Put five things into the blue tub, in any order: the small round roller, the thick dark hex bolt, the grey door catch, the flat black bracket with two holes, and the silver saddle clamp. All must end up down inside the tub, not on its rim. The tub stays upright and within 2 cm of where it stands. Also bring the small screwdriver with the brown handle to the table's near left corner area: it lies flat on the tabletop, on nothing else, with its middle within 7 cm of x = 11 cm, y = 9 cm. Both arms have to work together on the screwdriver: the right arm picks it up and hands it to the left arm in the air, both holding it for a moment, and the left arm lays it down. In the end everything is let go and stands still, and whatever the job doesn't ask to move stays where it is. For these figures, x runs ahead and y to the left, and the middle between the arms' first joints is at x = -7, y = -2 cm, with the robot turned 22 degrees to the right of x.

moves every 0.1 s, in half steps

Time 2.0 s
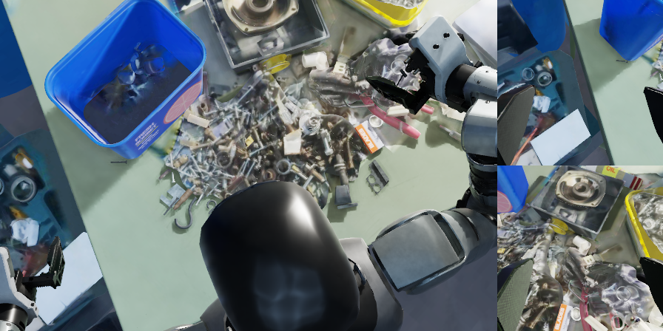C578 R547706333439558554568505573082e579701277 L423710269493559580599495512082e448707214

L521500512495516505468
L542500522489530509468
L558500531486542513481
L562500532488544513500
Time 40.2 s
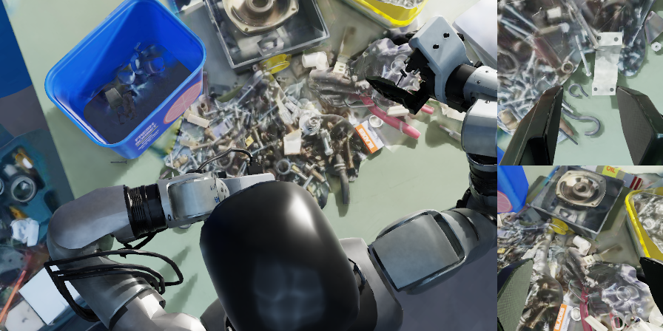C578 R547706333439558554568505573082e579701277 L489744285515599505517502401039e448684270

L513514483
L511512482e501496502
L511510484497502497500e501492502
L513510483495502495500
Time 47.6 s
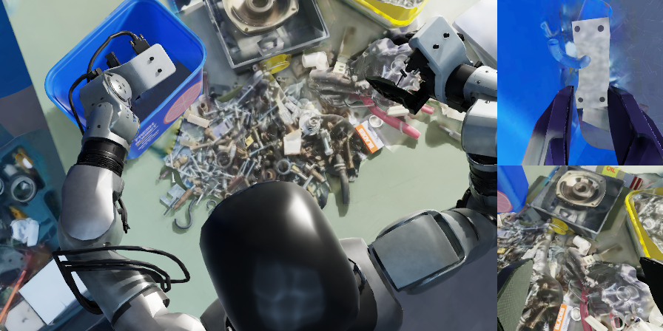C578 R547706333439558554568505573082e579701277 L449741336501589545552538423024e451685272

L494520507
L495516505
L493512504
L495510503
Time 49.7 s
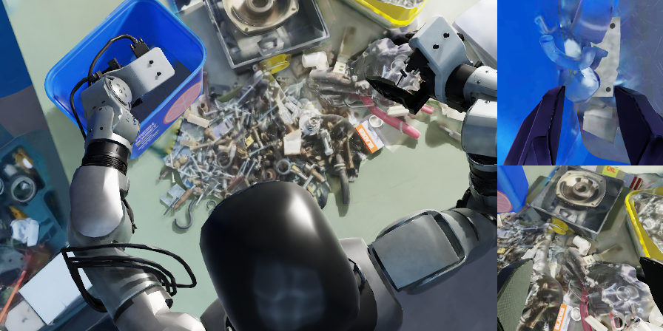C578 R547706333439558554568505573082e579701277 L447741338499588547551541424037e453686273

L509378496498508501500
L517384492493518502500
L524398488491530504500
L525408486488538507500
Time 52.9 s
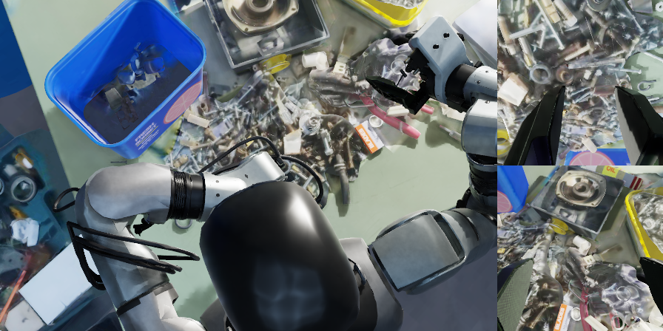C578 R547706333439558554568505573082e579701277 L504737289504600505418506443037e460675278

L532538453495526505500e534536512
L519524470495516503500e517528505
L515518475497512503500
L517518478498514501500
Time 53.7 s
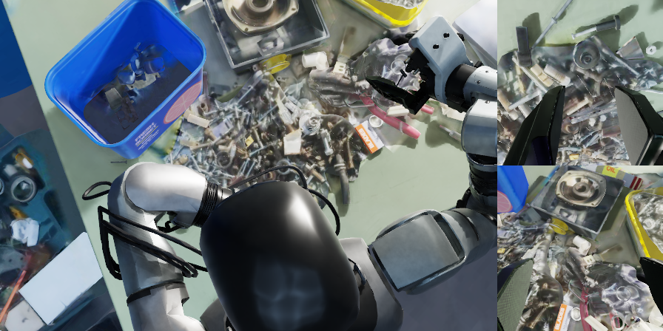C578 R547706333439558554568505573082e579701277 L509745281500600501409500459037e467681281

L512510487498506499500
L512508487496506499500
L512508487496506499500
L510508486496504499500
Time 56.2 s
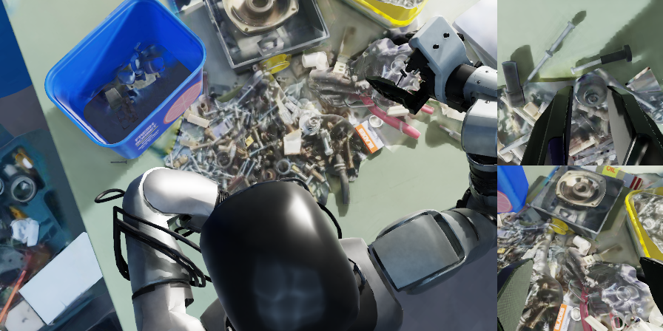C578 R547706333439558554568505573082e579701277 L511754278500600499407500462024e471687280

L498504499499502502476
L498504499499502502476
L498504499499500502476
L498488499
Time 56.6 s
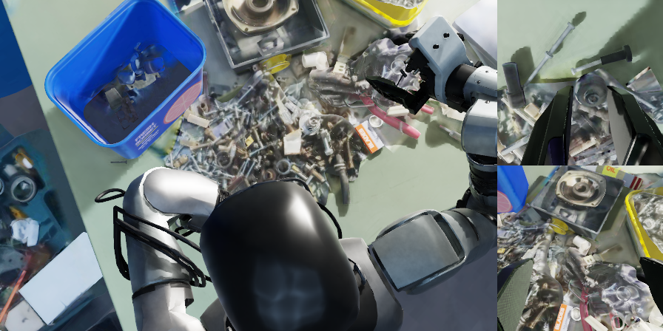C578 R547706333439558554568505573082e579701277 L511754278500600499407500463024e471687280

L498474499
L501450498
L501436498
L501452496
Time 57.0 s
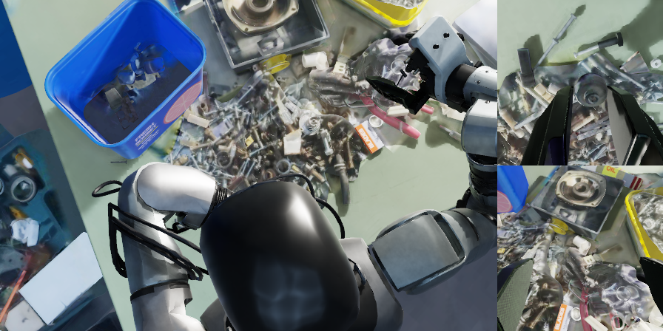C578 R547706333439558554568505573082e579701277 L511747279499600500407500463024e470683281

L501476496
L501494496
hold
hold
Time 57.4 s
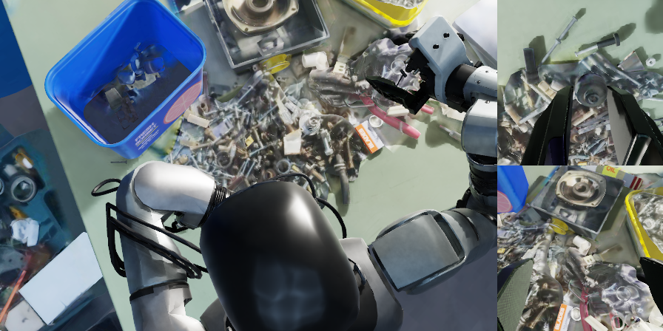C578 R547706333439558554568505573082e579701277 L511745278500600499407500463024e470682281

hold
hold
hold
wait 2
L482478526504486495490
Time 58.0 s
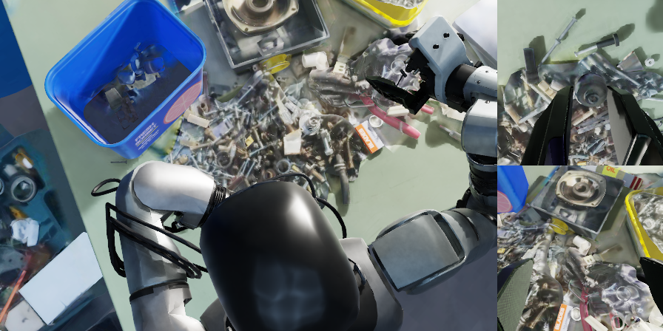C578 R547706333439558554568505573082e579701277 L511744279500600500408500462024e468681281

L465458550507470491490
L454444566509460490490
L459442563510462488490
L461442566510462488490
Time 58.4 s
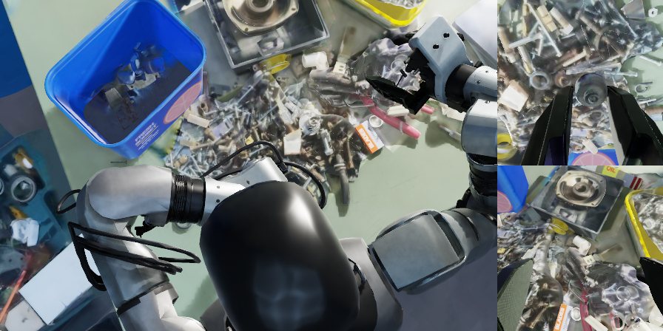C578 R547706333439558554568505573082e579701277 L502735290505600506420507441024e458676278

L461442566508462488490
L459440572508458488490
L457440573510458488490
L456438575511458489490
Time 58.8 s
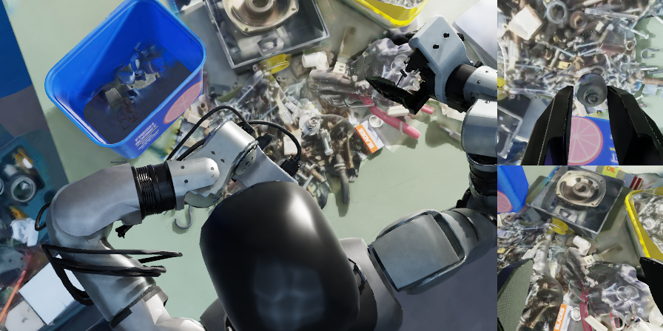C578 R547706333439558554568505573082e579701277 L495726300508599511435514425024e452672274

L454438574511458489490
L454440574510456488490
L450440575510456488490
L445450570510458488490
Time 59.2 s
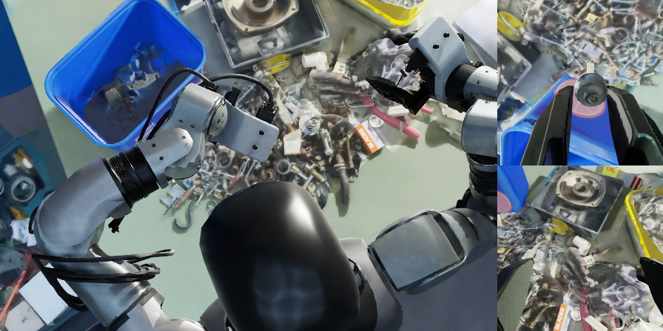C578 R547706333439558554568505573082e579701277 L486716314510597520460522411024e449669272

L440458564511460489490
L454470545508470492490
L449478542508470492490
L439482541508468492490
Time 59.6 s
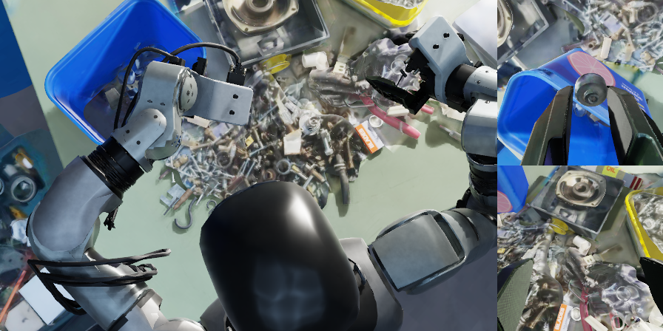C578 R547706333439558554568505573082e579701277 L477711321510596526480528406024e448668270

L444484538508472494490
L442488536508472494490
L433492537508468492490
L437494532508470492490
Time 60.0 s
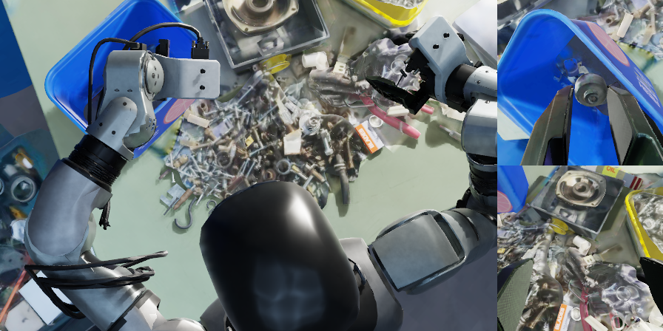C578 R547706333439558554568505573082e579701277 L466711327509595531498531405024e447669269

L433498533510468493490
L428500536510466493490
L440500529508472494490
L444512528510468493490
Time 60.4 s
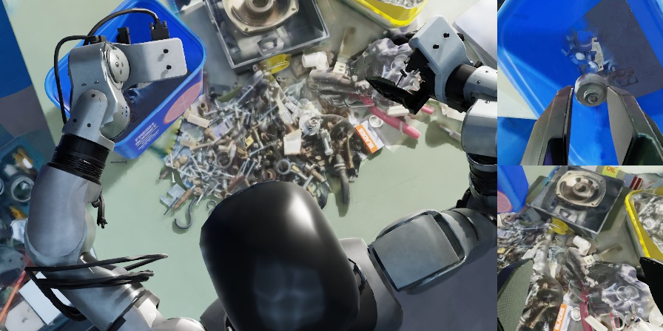C578 R547706333439558554568505573082e579701277 L455712332507593537517535408024e446671269

L449526527510464493490
L456548525511458491490
L464560519511458491490
L478546512508470494490
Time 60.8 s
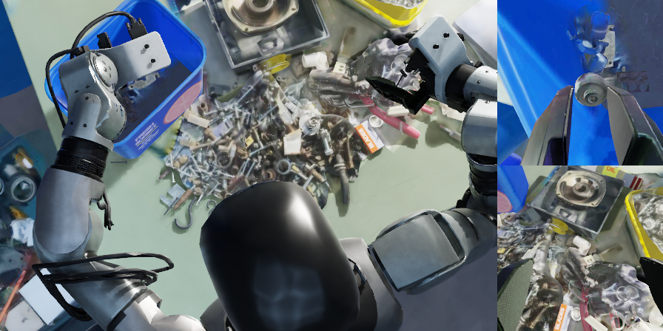C578 R547706333439558554568505573082e579701277 L449722334503591542539537416024e447677270

L485546510507476496490
L489556509509478496490
L492566508507478496490e512552501
L492536508506486500490e510534503
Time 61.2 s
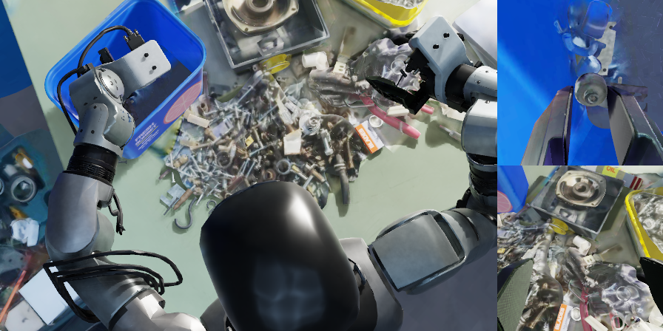C578 R547706333439558554568505573082e579701277 L448733335502590544550537422024e448684270

L489524509505492504490
L489522509505498504490
L493532504
L495526505
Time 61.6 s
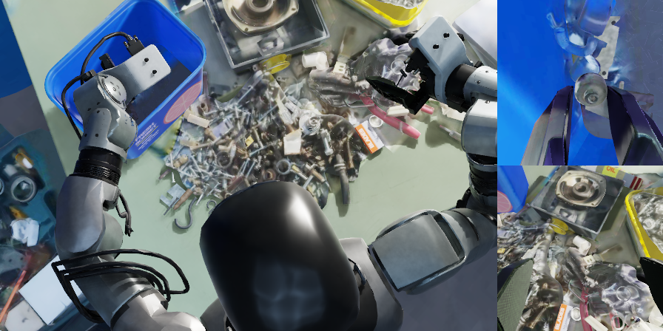C578 R547706333439558554568505573082e579701277 L447739335500589545552538424024e449688270

L496522505
L498518506
L496514505
L496510505
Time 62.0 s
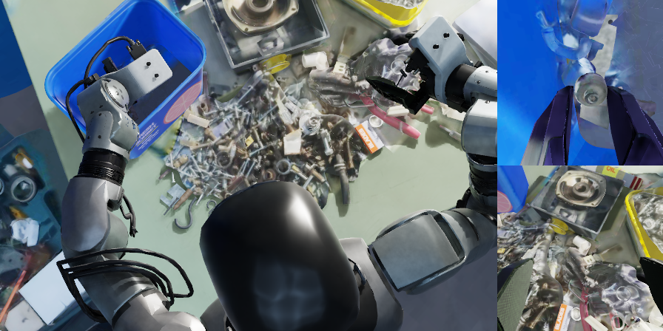C578 R547706333439558554568505573082e579701277 L447742335500589546552539424024e451690270

L496510505
L497510503
L497512503
L497508503
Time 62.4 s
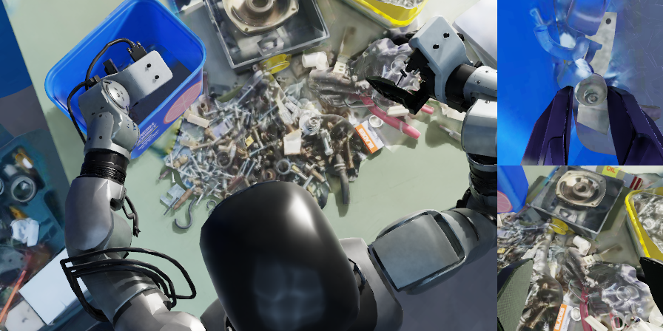C578 R547706333439558554568505573082e579701277 L447744335500589546552539424024e451691270

L497502503501502504514
L498500501501500504512
L498498501499502502510
hold
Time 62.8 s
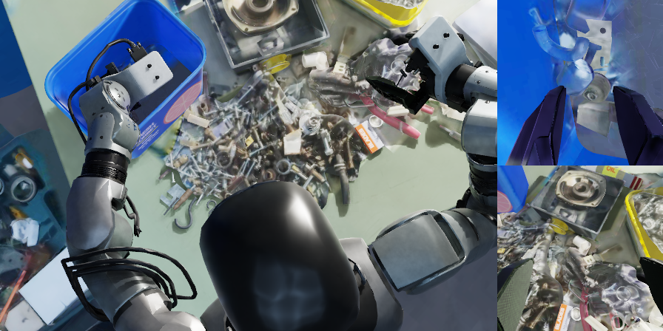C578 R547706333439558554568505573082e579701277 L447745336500589546552539424035e452691270

hold
hold
hold
hold
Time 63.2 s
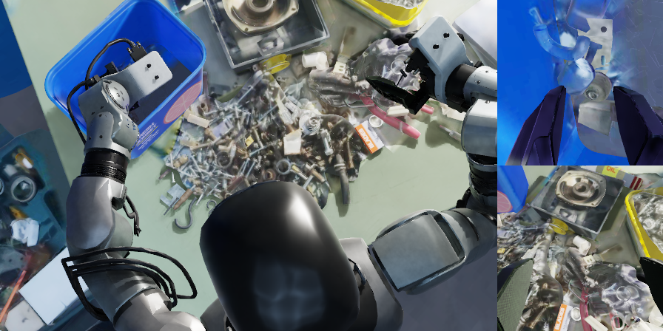C578 R547706333439558554568505573082e579701277 L447745336500589546552539424035e452691271

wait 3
L502452501
L502406501
L503380497498510501500
L511386491493522502500
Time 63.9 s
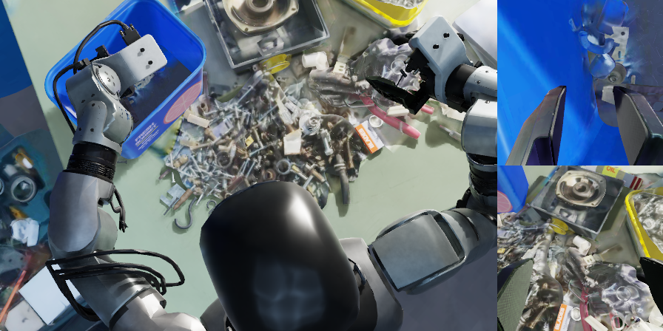C578 R547706333439558554568505573082e579701277 L447728337500589546548541422035e448683270

L521402485489534503500
L526414480487542503500
L537438471486544504491
L548454462488544505491
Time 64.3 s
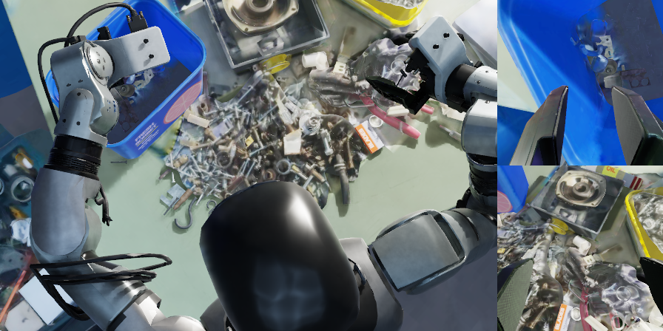C578 R547706333439558554568505573082e579701277 L452713333508592539526536410030e446673269

L560474455488542505495
L569484453490542506500
L556494462493532502500
L556498462493528502500
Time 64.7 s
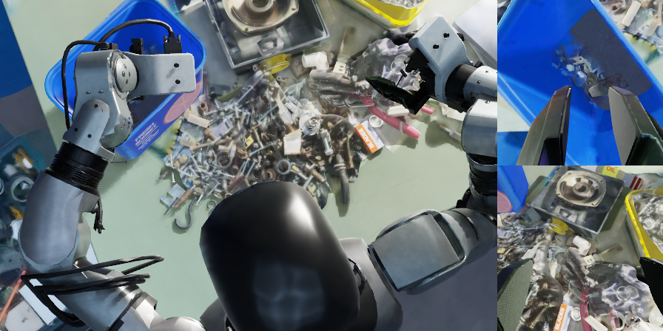C578 R547706333439558554568505573082e579701277 L462710326512594531503531405027e444671267

L562500457491530502500
L559500460492528500500
L557506458494528500500
L560510457491530502500
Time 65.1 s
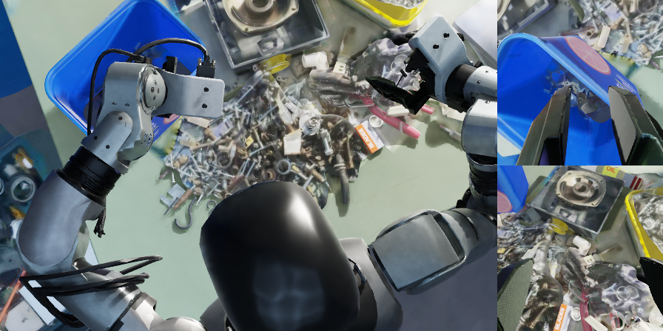C578 R547706333439558554568505573082e579701277 L472711319516596524485526405027e444670267

L554510461493526502500
L554518463493526502500
L559528458491530502500
L551526465492528500500
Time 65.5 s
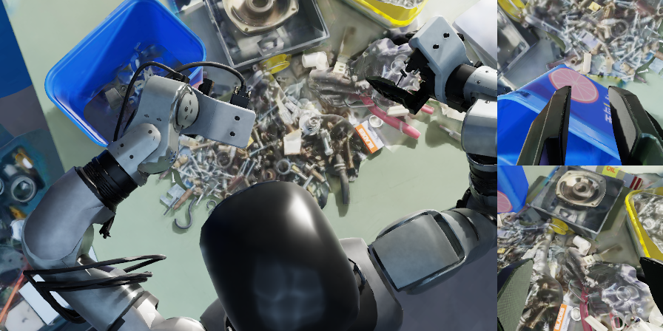C578 R547706333439558554568505573082e579701277 L482714312517597517467521408027e446671269

L550534464492528500500
L554540463491530502500
L551538465493528502500
L547538467493528502500
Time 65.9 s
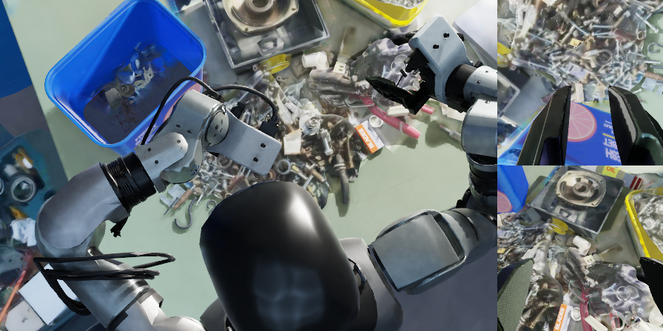C578 R547706333439558554568505573082e579701277 L491721306517598509451516414027e449673272

L550542464493530502500
L547538467494528500500e524508519
L547540467493528502500e526510518
L550542462491530502500
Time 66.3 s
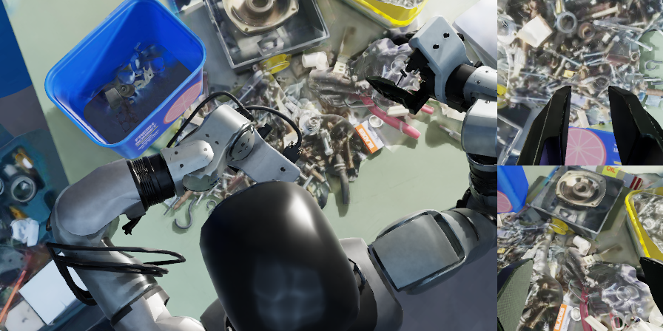C578 R547706333439558554568505573082e579701277 L499727300516599502435512425027e453675275

L550540464491528502500
L544540469493526502500
L549542466491528502500
L546538469491524502500
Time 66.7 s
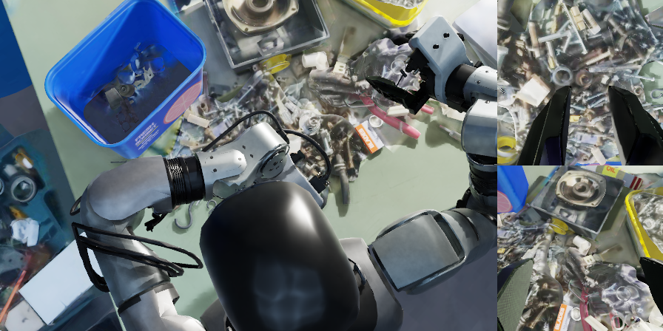C578 R547706333439558554568505573082e579701277 L508735294513599494422507438027e460679278

L546540469493524502500
L546540469493526502500
L544538471493526502500
L526524482494514500500
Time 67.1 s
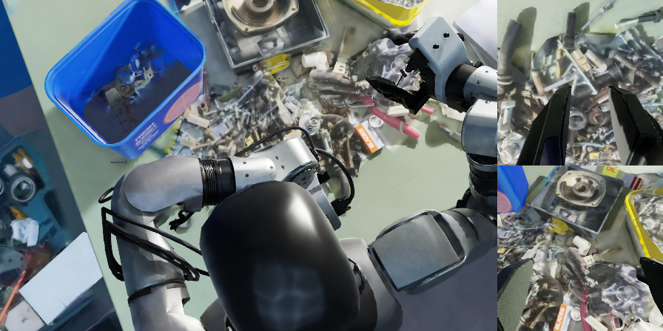C578 R547706333439558554568505573082e579701277 L516741288509599489412503452027e468683281

L521520485496510501500
L523518484494510498500
L526518482494512498500
L521516485494510498500
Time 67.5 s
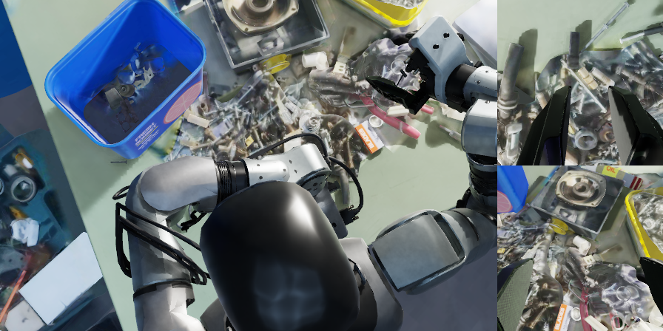C578 R547706333439558554568505573082e579701277 L519744286507599486409501458027e472685281

L518514486496508499500
L516512488496506499500
L513510489
L513508489496504499500
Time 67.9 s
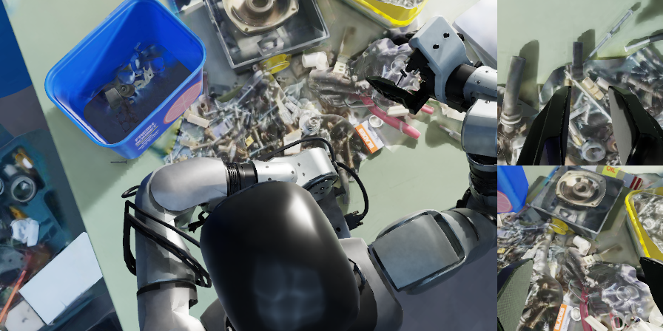C578 R547706333439558554568505573082e579701277 L521746285506599485408500462027e475686281

L513508489496504499500
L513508489494504498500
L511506491
L508504492
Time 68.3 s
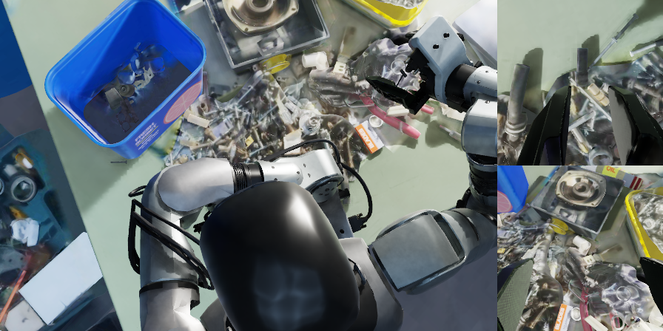C578 R547706333439558554568505573082e579701277 L522747285505599485407499464027e477687281

L506502493
L504502493
L505500491
L507500491
